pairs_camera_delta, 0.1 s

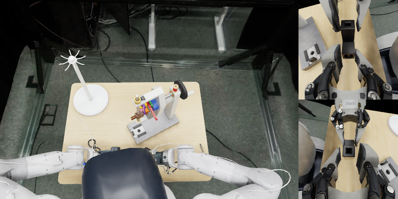R -70 278 1084, -94 10 33, -1 -96 28, 32. L -108 286 1113, 91 13 40, -1 96 -28, 25. Camera 1255, 2 -44 -90

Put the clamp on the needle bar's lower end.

R: position x=+6 y=+0 z=-2 grip=+6 | L: position x=+0 y=+0 z=+0 rotation rx=+0.0 ry=+0.0 rz=-0.1 grip=-25
